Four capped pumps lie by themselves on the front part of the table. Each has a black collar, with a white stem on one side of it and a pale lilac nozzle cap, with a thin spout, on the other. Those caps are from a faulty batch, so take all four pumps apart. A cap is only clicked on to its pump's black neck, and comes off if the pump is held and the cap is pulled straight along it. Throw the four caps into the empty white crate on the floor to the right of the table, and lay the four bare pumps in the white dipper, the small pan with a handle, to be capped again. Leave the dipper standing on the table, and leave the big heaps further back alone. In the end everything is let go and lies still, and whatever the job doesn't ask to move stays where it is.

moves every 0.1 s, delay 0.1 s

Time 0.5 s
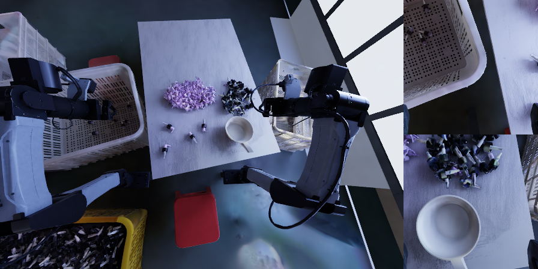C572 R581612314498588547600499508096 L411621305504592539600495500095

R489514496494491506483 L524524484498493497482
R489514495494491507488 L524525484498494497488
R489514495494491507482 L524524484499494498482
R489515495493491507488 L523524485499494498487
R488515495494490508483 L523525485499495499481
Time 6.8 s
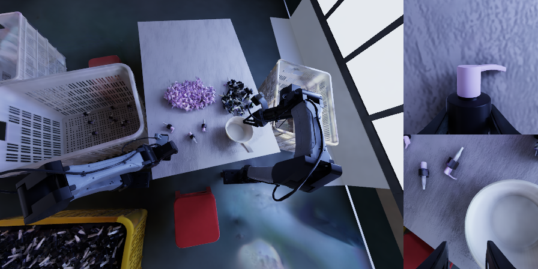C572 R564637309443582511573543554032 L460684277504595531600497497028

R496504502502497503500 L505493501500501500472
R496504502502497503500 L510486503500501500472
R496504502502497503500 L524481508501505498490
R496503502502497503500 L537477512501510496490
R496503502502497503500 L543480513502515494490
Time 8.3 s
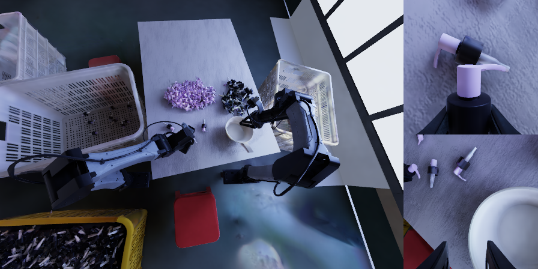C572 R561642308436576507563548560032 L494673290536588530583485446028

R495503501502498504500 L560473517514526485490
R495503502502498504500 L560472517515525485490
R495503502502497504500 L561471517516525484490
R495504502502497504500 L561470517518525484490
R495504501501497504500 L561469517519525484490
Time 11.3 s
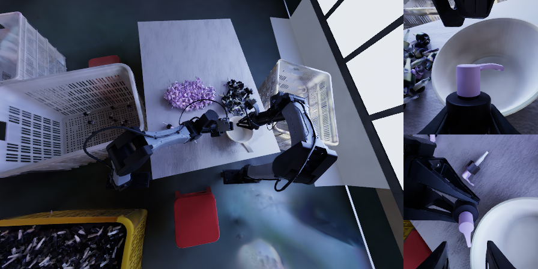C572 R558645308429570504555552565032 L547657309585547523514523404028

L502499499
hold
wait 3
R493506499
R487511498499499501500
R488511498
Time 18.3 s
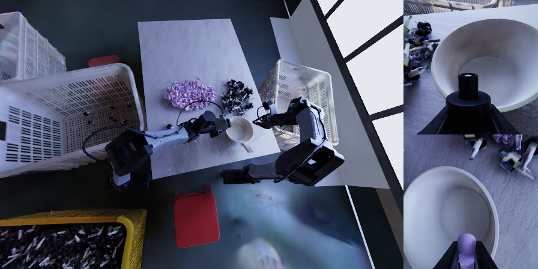C572 R587654315451583526584537541015 L545659309585547525525506404028

R550506513500512487490 L498502510480480496490
R550506513499512488490 L498501510480480496490
R551506513499512488490 L497502510480480495490
R551505514499512487490 L498502510481479495490
R551505513500512487490 L497503510481479495490
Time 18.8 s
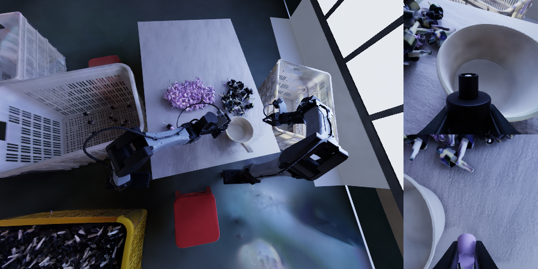C572 R604657320466589531593526527015 L545660310582548531544481412028

R551505513500511487490 L498503510481479495490
R553505513500511487490 L498503510481479495490
R553505514500511487490 L497504510481479494490
R553505514500512487490 L497506510481478494490
R553504513500512487490 L496508510483480495490
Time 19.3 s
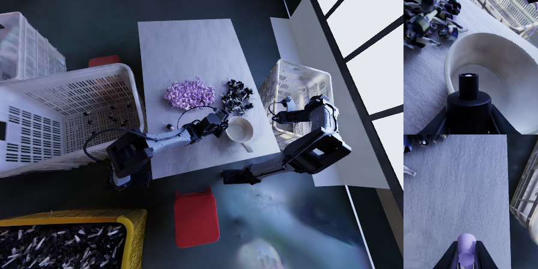C572 R621660324481593533598514515015 L545659312579549538559458431028

R554504513500512487490 L496508509486482496490
R554504513500511487490 L497508509491487498490
R554505513500511487490 L497508508495491500490
R554505512500511487490 L497508507497493502490
R555504512500512487490 L497508507499495502490
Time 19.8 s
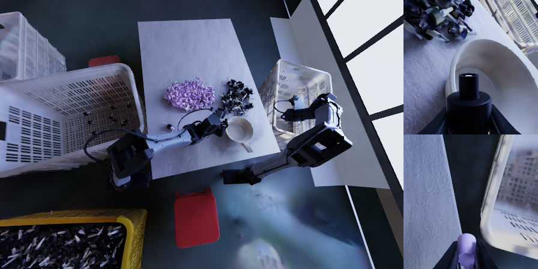C572 R638663328497594533600503502015 L545659312576549542565445447028

R555504512501512487490 L497508506500496503490
R555504512501512486490 L498509506500497503490
R555505512501512486490 L498508505500497503490
R553505512501511487490 L499508504500498502490
R542502509501509489490 L498510502
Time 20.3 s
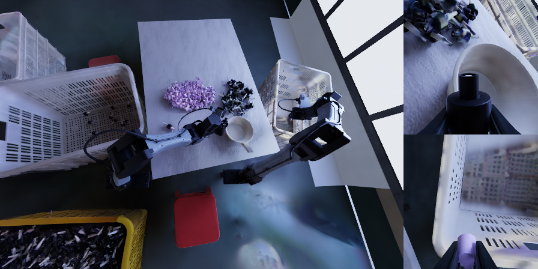C572 R655667333512594532599491490015 L544658314575549544566445449028

R537501507502508490490 L499511501
R533500506502508491490 L499511500
R533500508502507491490 L499510500
R532501508502507491490 L499506499
R526501506502506492490 L499503499
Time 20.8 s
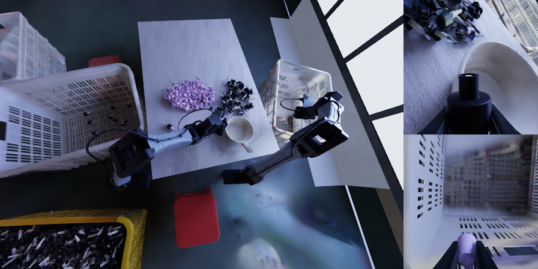C572 R665669335521593530597483483015 L544660314574551545568446450028

R521502505502505493490
R519502504502505493490
R518504504502505493490
R517507503501504494490
R515510502501504495490
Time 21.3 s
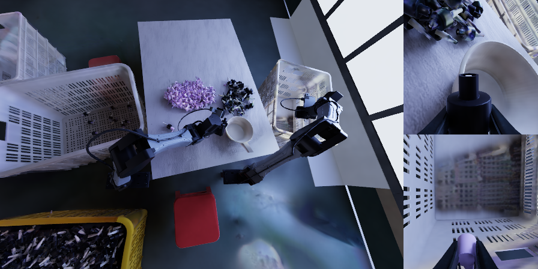C572 R669670336527591531596479480015 L544661314573551545568446450028

R512512501500504496490
R511509501501504496490
R510506501501503496490
R509504501501503497490
R509503501501502497490 L501498500
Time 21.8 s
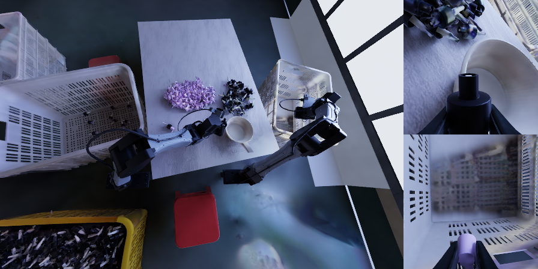C572 R670672337529591530595477479015 L544661314573551545568446450028

R509503501501502497490
R508503501501502497490
R507503501500502498490
R505503499
R503502499
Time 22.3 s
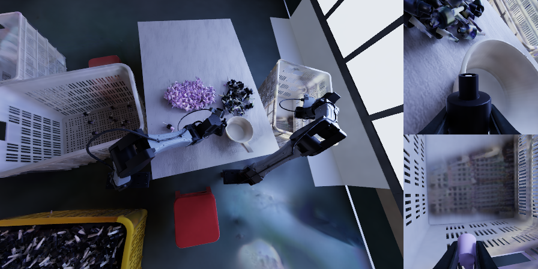C572 R671673337531590530594476477015 L544661314573551545568446450028

R503498500
R502496501501500499529
R501496502501500499529
R500496502501500499523
R500497501
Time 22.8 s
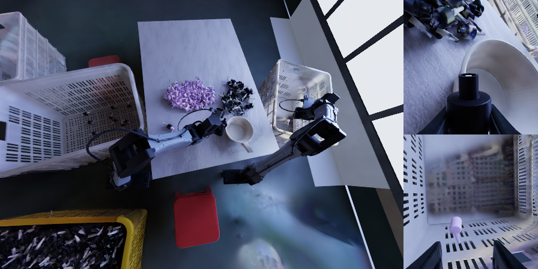C572 R672674337531590530594475477042 L544661314573551545568446450028

R500497501
R499497501
R499497501
R499497501
R499497501
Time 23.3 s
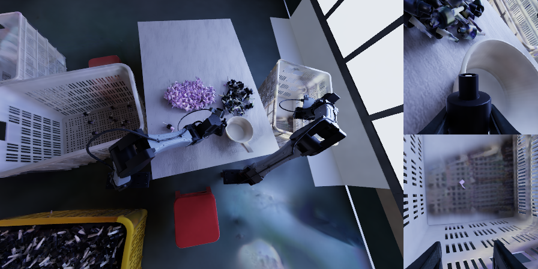C572 R672674337531590530594475476042 L544661314573551545568446450028

R499498501
R499498500
R500498500
R500498500
R500498500
R500498500
R500498500
R500498500
R500498500
R500498500
R490496499500499502500
R481494498500498504500
R468491496501498507500
R459487496501497509500
R451486498502496511500
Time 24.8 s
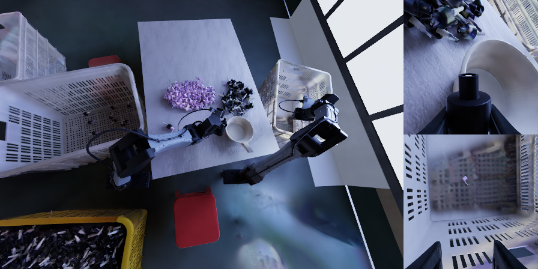C572 R669673334529591529595477476042 L544661314573551545568446450028

R448487500502495513500
R446490498501495514500
R446492497501495515500
R445493495500495515500
R445492495500495515500
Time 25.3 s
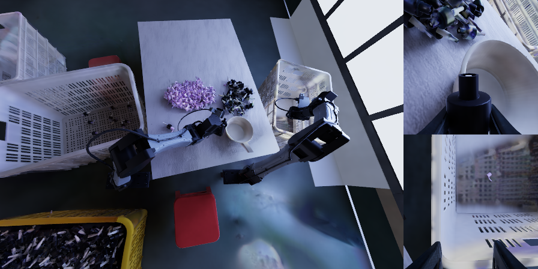C572 R652667333517593532597488481042 L544661314573551545568446450028

R445491495500495515489
R445491495500495515489
R444492494499495516494
R444492494498495516500
R443492494498495516500
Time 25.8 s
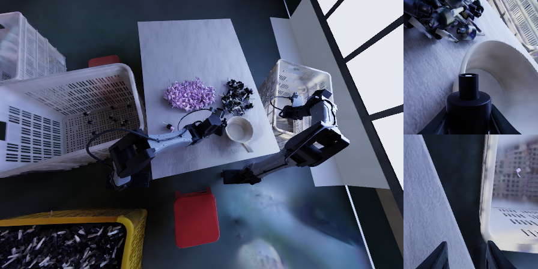C572 R634662331503594533599501486032 L544661314573551545568446450028

R443492492498495517500
R443492491497495517500
R444491491497495517500
R443492491496494516500
R442492490496494517500
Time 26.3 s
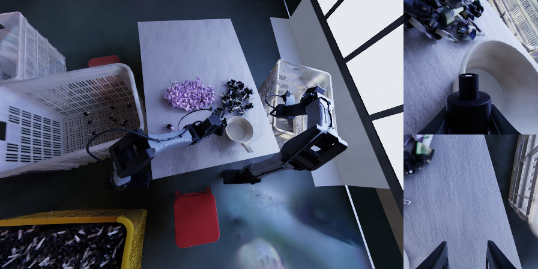C572 R617658330488594531599515492032 L544661314573551545568446450028

R443491489495494517500
R443491489495494517500
R444491488494493516500
R443491488494493516500
R443490487493493517500
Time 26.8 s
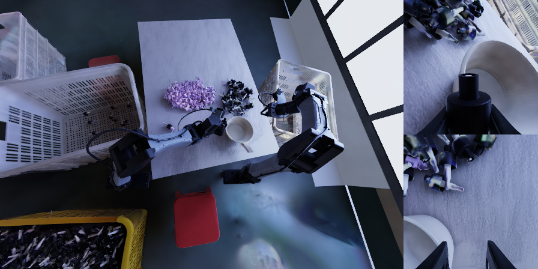C572 R599654328474593526596527500032 L544661314573551545568446450028

R444490486493493517500
R444490486492493516500
R444490486492492516500
R444489486491492516500
R445488486490492516500
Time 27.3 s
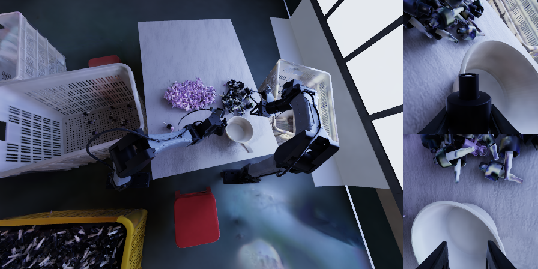C572 R580651325460590517592539508032 L544661314573551545568446450028

R446487487490492515500
R449487488491492514500
R462490491492494512500
R467493491492495511500
R471495492491496510500
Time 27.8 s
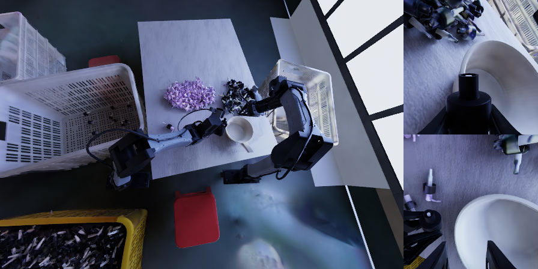C572 R564647322449586506585550515032 L544661314573551545568446450028

R470497492491496509500
R472498493491496509500
R479499494492497508500
R483502495492498507500
R485504495492498507500
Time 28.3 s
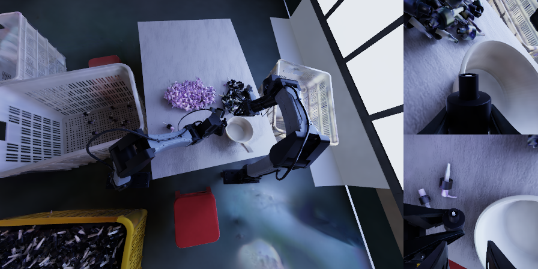C572 R556646321445584501582554517032 L544661314573551545568446450028

R484505495492498507500
R484506495492498507500
R484507494492498507500
R485507494492498507500
R487507494492499506500
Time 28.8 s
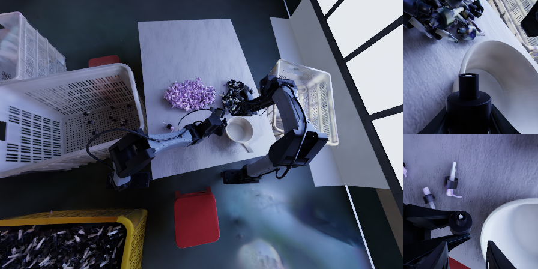C572 R553647321443582498581556518032 L544661314573551545568446450028

R489507494492499506500
R491506495493499505500
R492506495493500505500
R492506495493500505500
R492505494493499505500
R493505494494499504500
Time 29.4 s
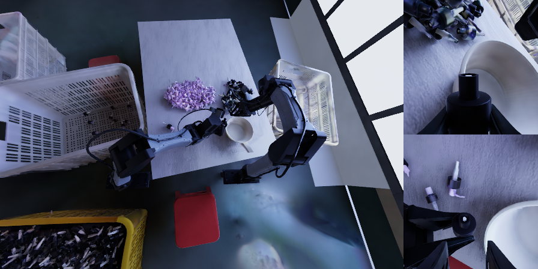C572 R552648321442581496580558517032 L544661314573551545568446450028

R495502494496499503500
R497500496
R499499497
hold
hold
